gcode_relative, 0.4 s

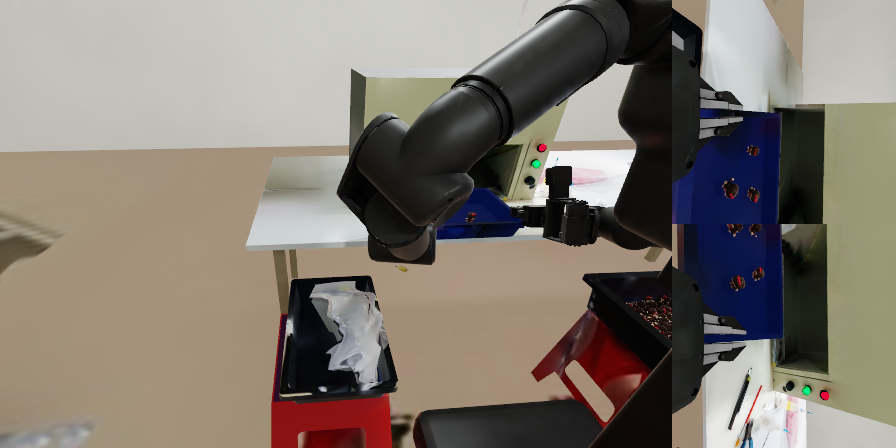R 338 -2 76, 93 -2 -36, -2 -100 1, 13. L 337 376 73, 93 3 -35, 4 -100 0, 13. Camera -414 577 495, 86 -6 -51, -7 -100 0

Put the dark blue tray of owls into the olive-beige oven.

T1 G91 G1 X0.7 Y0.1 Z0.3 A0.0 B0.0 C0.0 S0.0
T2 G91 G1 X0.0 Y0.0 Z0.0 A0.0 B0.0 C0.0 S0.0
